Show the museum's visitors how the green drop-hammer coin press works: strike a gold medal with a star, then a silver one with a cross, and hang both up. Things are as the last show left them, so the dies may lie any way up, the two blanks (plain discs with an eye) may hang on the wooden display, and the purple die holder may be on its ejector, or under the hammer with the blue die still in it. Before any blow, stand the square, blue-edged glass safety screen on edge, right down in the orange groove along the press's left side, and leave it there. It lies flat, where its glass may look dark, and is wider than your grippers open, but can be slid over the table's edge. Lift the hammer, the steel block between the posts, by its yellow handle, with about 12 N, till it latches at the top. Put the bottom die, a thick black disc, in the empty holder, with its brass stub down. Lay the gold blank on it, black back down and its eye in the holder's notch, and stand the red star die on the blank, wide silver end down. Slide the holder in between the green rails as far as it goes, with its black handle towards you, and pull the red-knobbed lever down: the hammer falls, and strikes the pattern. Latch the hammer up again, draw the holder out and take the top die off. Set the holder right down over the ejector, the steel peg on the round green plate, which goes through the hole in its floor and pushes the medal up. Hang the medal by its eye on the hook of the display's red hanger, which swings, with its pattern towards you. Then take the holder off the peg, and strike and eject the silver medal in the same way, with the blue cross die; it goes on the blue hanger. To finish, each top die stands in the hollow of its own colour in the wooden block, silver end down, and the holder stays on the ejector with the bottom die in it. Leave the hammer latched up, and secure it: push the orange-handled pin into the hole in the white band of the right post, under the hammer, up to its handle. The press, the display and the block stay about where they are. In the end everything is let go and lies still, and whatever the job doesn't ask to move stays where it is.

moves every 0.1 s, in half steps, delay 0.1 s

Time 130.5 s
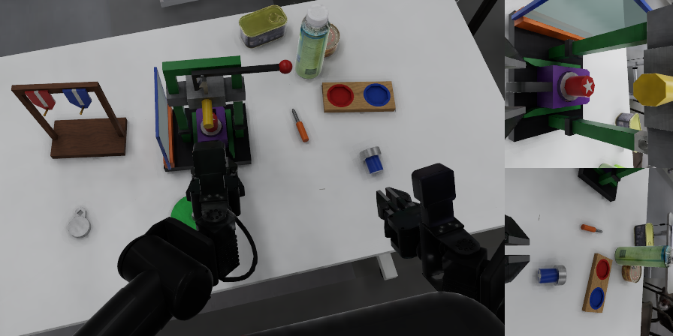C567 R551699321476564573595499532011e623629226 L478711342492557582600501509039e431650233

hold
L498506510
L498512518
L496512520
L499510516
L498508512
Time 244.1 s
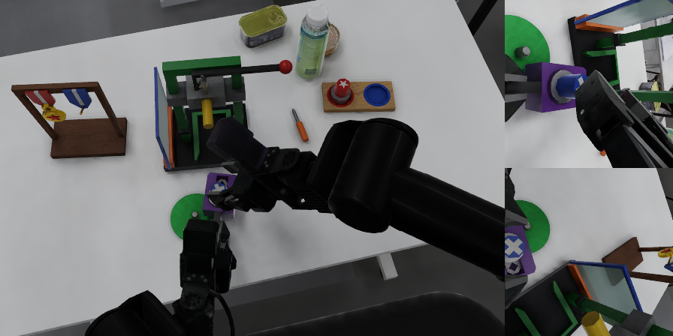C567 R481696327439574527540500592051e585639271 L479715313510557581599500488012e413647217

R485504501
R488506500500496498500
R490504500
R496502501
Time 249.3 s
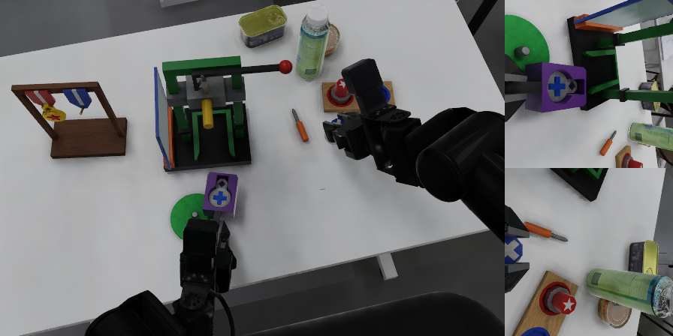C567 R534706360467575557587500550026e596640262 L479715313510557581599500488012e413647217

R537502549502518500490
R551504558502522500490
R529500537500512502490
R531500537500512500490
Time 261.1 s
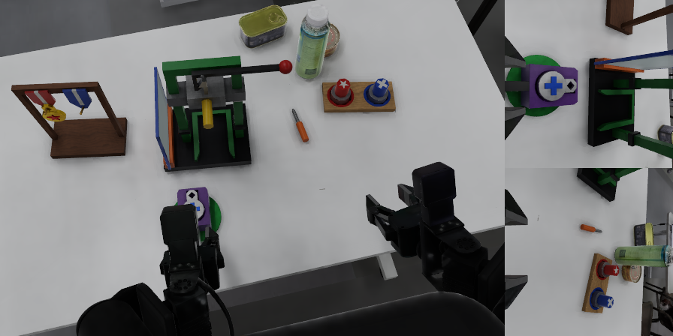C567 R551699321476564572595500532052e618634220 L470709308494574567599499510042e410645217

L493484552468500497507
L492484547469500500509
L495484544476498499506
L499486536480500498500
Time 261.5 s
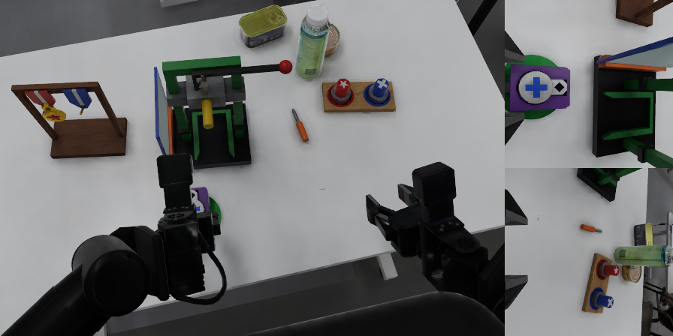C567 R551699321476564572595500532052e618634220 L469708315495588547599500511053e413643230

L497492522490500500500
L496492520492500500506
L499498514486500499506
L497492522486500499500
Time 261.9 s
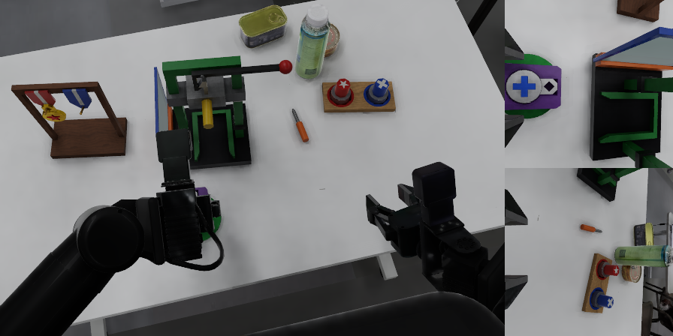C567 R551699321476564572595500532052e618634220 L469708319496593537599500512058e416642238

L498492520488500500500
L498492520488500500500
L499494514492502500500
L500494510
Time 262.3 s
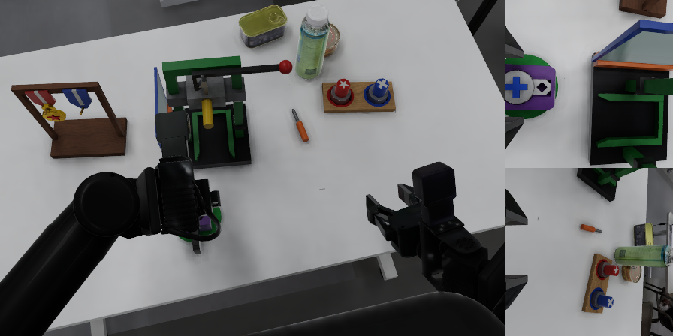C567 R551699321476564572595500532052e618634220 L468707322497596528599500512060e419640244

hold
hold
hold
hold
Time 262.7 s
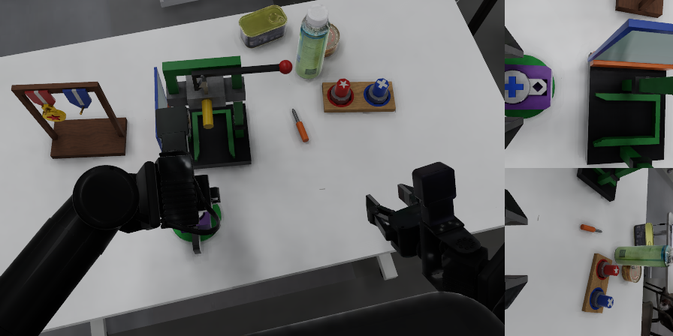C567 R551699321476564572595500532052e618634220 L468707322497596527599500512060e419640245

hold
L500510500
L500520502
L500522500
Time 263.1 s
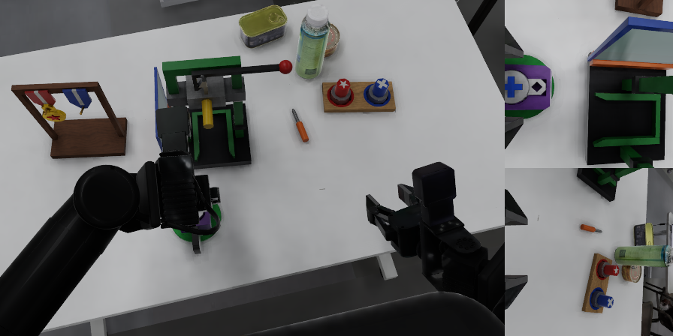C567 R551699321476564572595500532052e618634220 L468708323497596527599500511060e419640246

L500518500
L500516500
L500512500
L502512500
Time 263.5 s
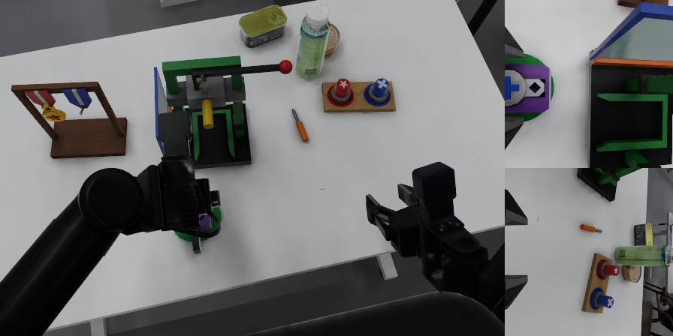C567 R551699321476564572595500532052e618634220 L468711323497596527599501511060e420640246

L502516502
L500514500
L500506500500498500487
L500502500500498500487
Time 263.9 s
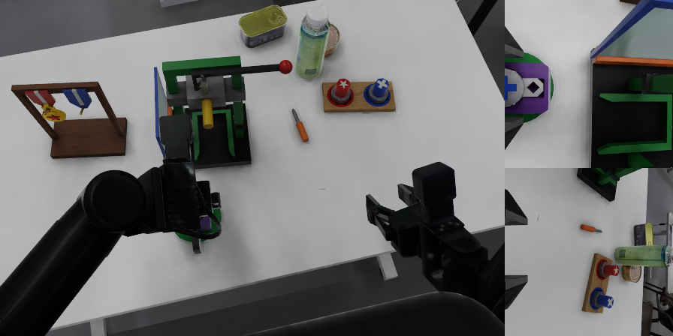C567 R551699321476564572595500532052e618634220 L468713323497596527599501510058e421640246

L500502500500498500491
hold
hold
hold
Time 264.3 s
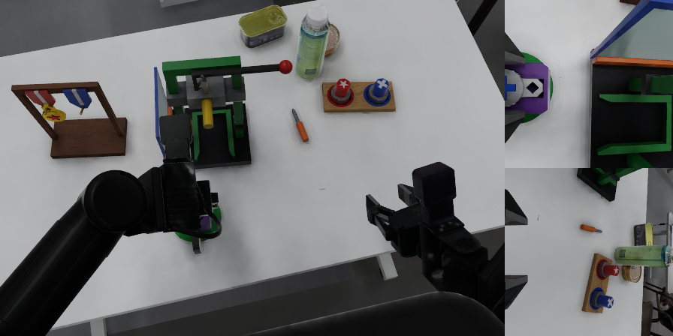C567 R551699321476564572595500532052e618634220 L468713323496596527599501511048e421640246

hold
L500502500500500500460
L500500500500500500460
L500500500500500500461
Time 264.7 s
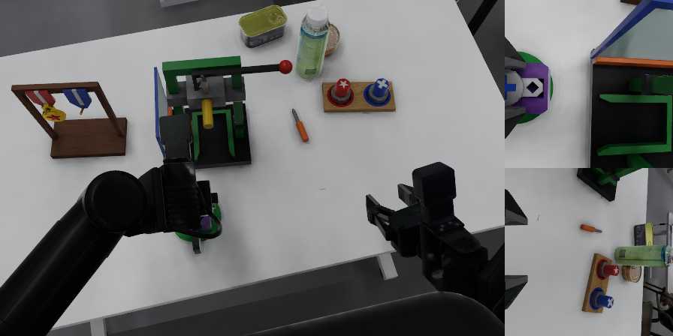C567 R551699321476564572595500532052e618634220 L468713323496596527599501511039e421640246

L500500500500500500461
L500500500500500500461
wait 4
L491476504508500500490
L482452509514500501490
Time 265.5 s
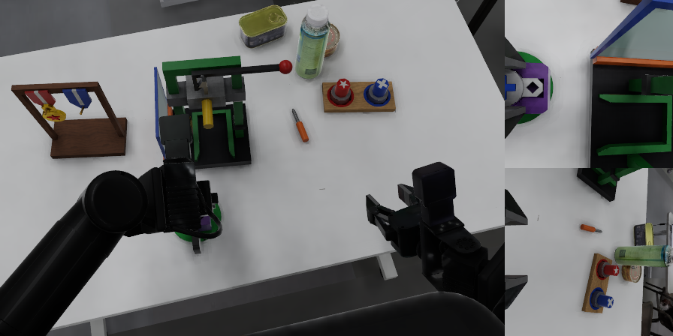C567 R551699321476564572595500532052e618634220 L468713323497596528599500511039e420640245

L459456520526500503490
L448472526536502503490
L441482518538502504490
L441482516536502503490
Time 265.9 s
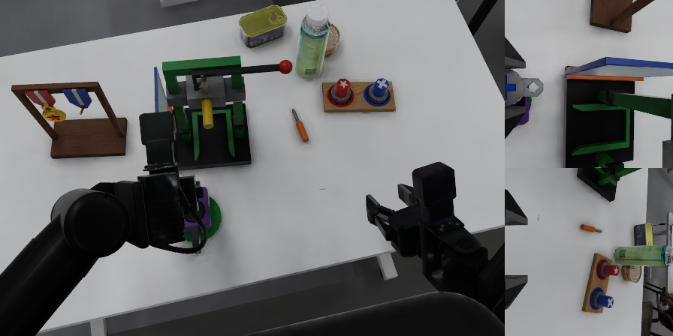C567 R551699321476564572595500532052e618634220 L461705328496588548599499510039e412639238

L442484514536502503490
L441484516536502505490
L444486513536502505490
L446486515536502503490
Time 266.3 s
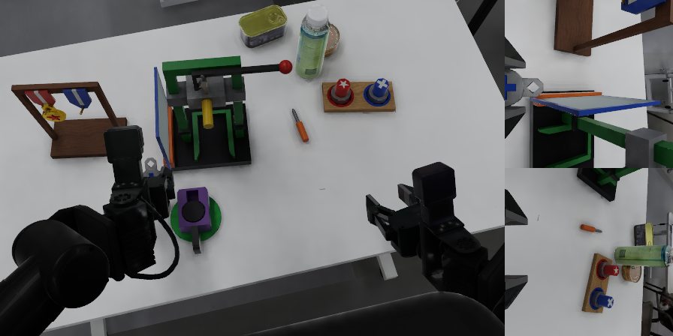C567 R551699321476564572595500532052e618634220 L450700333495571571600499508039e404638228

L444488513536502503490
L442488513534502505490
L442490514534502505490
L443486517536502503490
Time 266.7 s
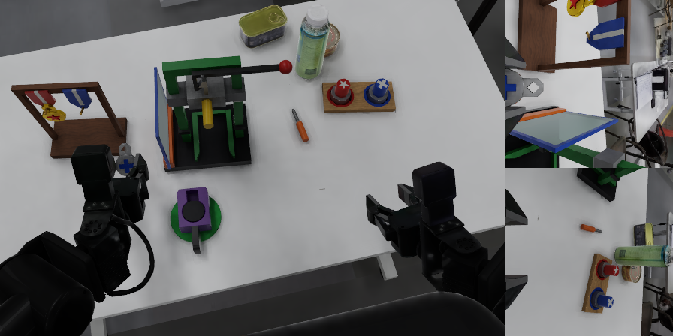C567 R551699321476564572595500532052e618634220 L439695338495548588600499506039e401637221

L441488516536500503490
L443488519536500503490
L451488520532500503490
L457492520526500503490
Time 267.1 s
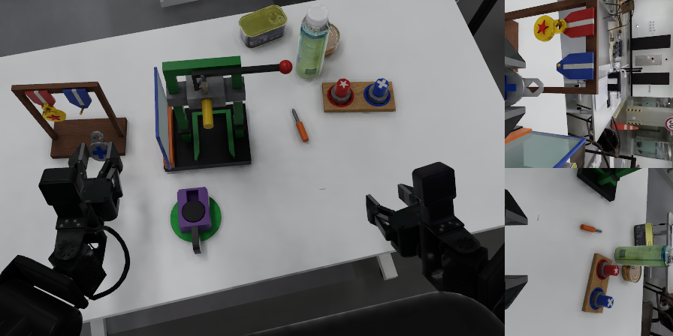C567 R551699321476564572595500532052e618634220 L429692342496523597600500504039e403640218

L465490519522500503490
L477492514514500501490
L488492520506498501490
L493494523504498501490
